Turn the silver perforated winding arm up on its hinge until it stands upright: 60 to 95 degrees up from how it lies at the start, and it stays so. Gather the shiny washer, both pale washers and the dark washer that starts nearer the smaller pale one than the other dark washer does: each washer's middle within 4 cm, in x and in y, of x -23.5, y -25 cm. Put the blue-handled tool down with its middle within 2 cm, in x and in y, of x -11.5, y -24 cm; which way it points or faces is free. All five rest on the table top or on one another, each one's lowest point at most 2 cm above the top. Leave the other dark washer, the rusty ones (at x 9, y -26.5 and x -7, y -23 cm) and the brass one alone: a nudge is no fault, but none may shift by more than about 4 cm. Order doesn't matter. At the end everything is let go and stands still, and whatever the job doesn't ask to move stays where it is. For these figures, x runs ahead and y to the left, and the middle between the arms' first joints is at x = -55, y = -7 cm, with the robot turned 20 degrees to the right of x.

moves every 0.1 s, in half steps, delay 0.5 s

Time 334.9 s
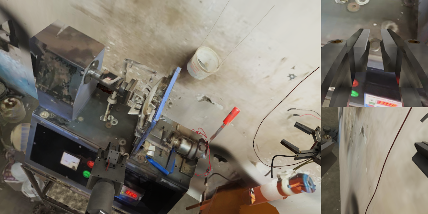C554 R678656349441538571564468570082e772581256 L521680324513567573598500482013e493617197

L508512499
L507512498
L508512496
L510512498
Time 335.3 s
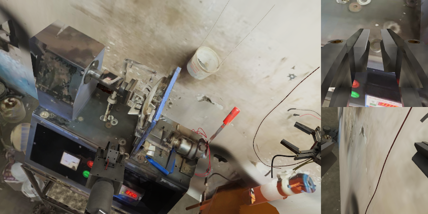C554 R678656349441538571564468570082e772581256 L520681325513567573598500482013e494617197

L508512499
L508512499
L510512498
L508512496
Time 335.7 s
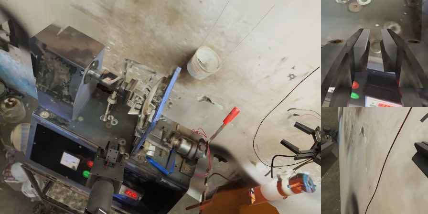C554 R678656349441538571564468570082e772581256 L520681326513566574598500482013e494617197

L508512496
L508514496
L509514495
L508512496
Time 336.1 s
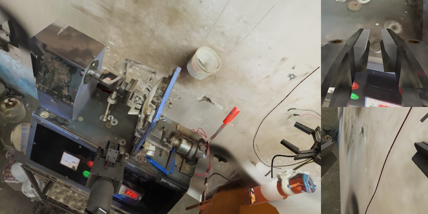C554 R678656349441538571564468570082e772581256 L520682326513567574598500482013e495618198

L508514496
L508514496
L508512496
L509512495
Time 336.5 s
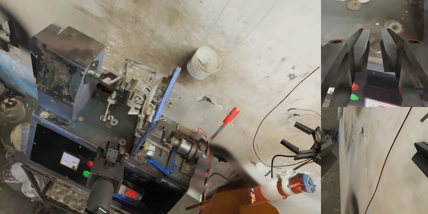C554 R678656349441538571564468570082e772581256 L521683326513566574598500482013e495618198

L509514495
L509514495
L500500500500500500500
hold
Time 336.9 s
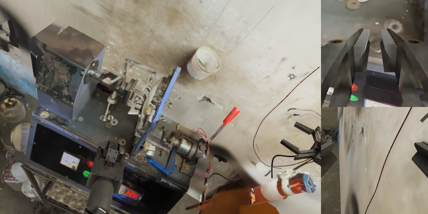C554 R678656349441538571564468570082e772581256 L521684327513566574598500482013e495618198

L504506498
L508508496
L508508496
L507508495500502500495
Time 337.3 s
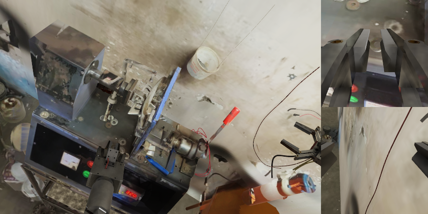C554 R678656349441538571564468570082e772581256 L521684327513566574598500483013e496618198

L507508495500502500495
L507510495499502502495
L508508496499502502495
L508508496
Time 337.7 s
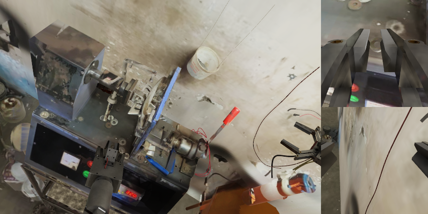C554 R678656349441538571564468570082e772581256 L520684327513566574599500483013e496618198

L507510495
L507508495
L508508496
L508508496500502500507
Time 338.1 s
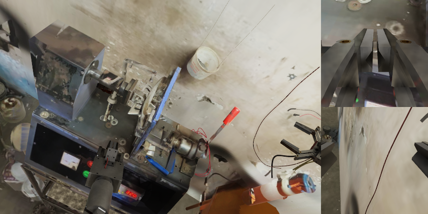C554 R678656349441538571564468570082e772581256 L520683327513566574599500483003e496618198

L509508495
L507508495
L507508495
L508508496
L508508496
L507508495
L507508495
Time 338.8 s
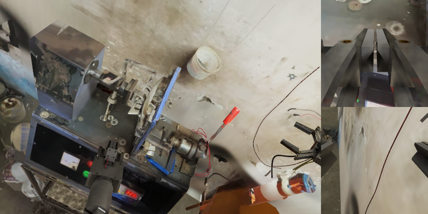C554 R678656349441538571564468570082e772581256 L520683327513566574599500483003e496618198

L508508496
L508508496
L507508495
L508508496
L508508496
L507508495
L507508495
L508508496
L508508496
L508508496
L508508496
L507508495
L504506495
L503506497
L504504498
L504504498
L504496493
L505488488500504500500
L509480476500508500500
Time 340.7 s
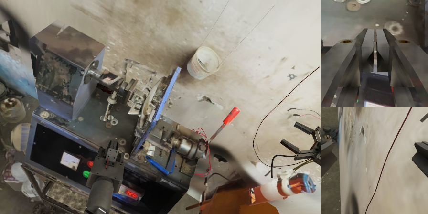C554 R678656349441538571564468570082e772581256 L521683327513565575598500482003e495618198

L512474466498508499500
L520478457498510499500
L528480453499512502500
L543484455499514502500
L556488458497516500500
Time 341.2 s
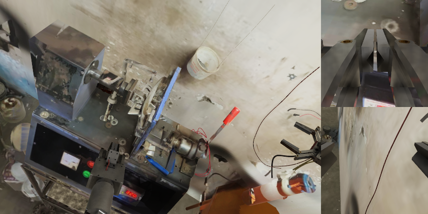C554 R678656349441538571564468570082e772581256 L523682324516566574598500479003e493618196

L572490466497518500500
L587490473499520502500
L595492480500520500500
L601494485500520500500
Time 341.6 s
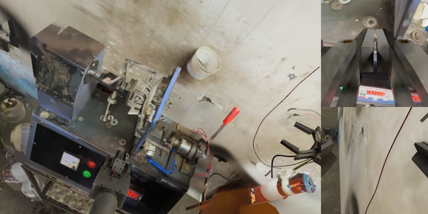C554 R678656349441538571564468570082e772581256 L529676315522566572596500471003e489616192

L607500487500520500500
L607502490500520500500
L601510490500518500500
L596514491500516500500
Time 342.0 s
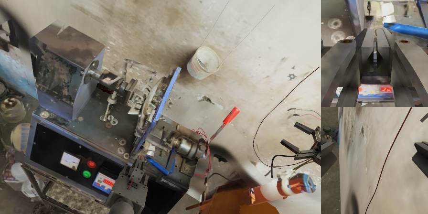C554 R678656349441538571564468570082e772581256 L545674309531567567591500459003e490616192

L583524491499514502500
L569532492499510502500
L549528494497506500500
L534526494
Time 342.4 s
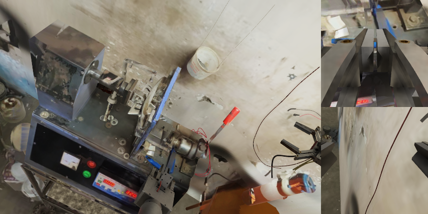C554 R678656349441538571564468570082e772581256 L566674307540567562584500447003e495617198

L517516496499502502523
L507506495499502502523
L503502497500502500515
Le504508495
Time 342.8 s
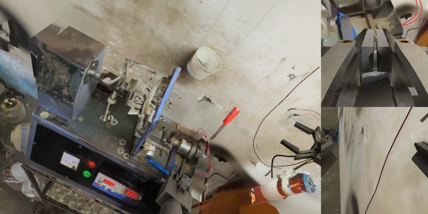C554 R678656349441538571564468570082e772581256 L580680306543569559581500441003e501619203

hold
L504502498
hold
hold
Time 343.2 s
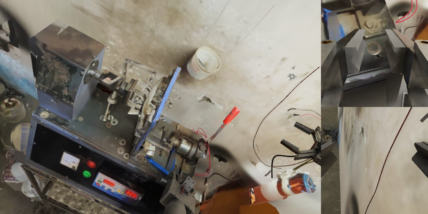C554 R678656349441538571564468570082e772581256 L582681306544569558580500440025e503620204

L503502497
L503502497
hold
L492492501503500500500
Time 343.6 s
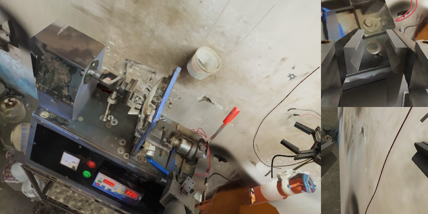C554 R678656349441538571564468570082e772581256 L582682306543569558580500440025e503621203

L483482502504500498500
L461470504507496498500
L444464505510494498500
L425474503508492499500
L412480500507488498500
L400488498507484498500
L395496499506484499500
L392500502504482498500
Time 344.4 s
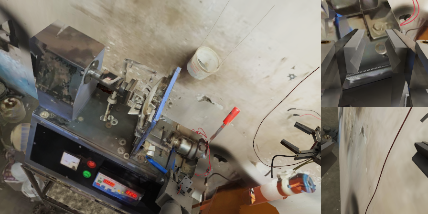C554 R678656349441538571564468570082e772581256 L575676307544565562581502441025e499620199

L393500507505480497500
L399504518505478497500
L404506525504478498500
L419506542504478498500
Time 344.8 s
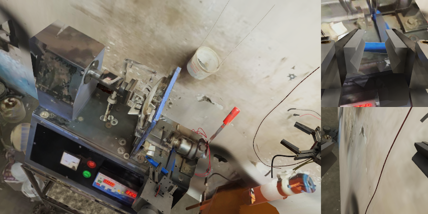C554 R678656349441538571564468570082e772581256 L555672307538561569586504449025e491620189

L429508558504478495500
L450508573504480495500
L460508583504480495500
L479508589504482495500
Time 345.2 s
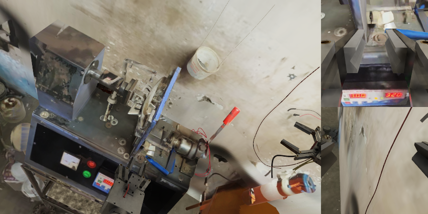C554 R678656349441538571564468570082e772581256 L534672311528558577593504464025e488621183

L492510592503482497500
L505516582498484499500
L511524571497486500500
L516518552499492502500
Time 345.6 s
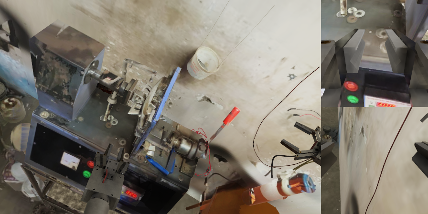C554 R678656349441538571564468570082e772581256 L520675325516555582598501480025e494623189

L517516532497496500500
L510506516
L506498505
hold
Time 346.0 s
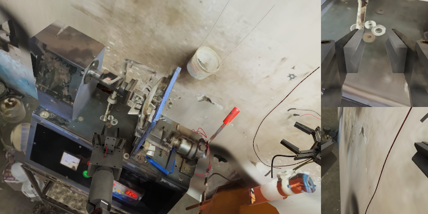C554 R678656349441538571564468570082e772581256 L517679342505556583600500494025e505623202

hold
hold
L502502501500500500495
L502502504500500500495
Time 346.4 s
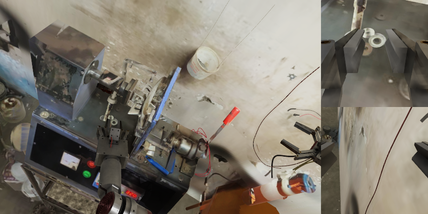C554 R678656349441538571564468570082e772581256 L519681346503556583600499496025e512622209

L503502505500500500494
L503500505500500500494
L502500504500500500494
L502500504
L503502505
L503502505
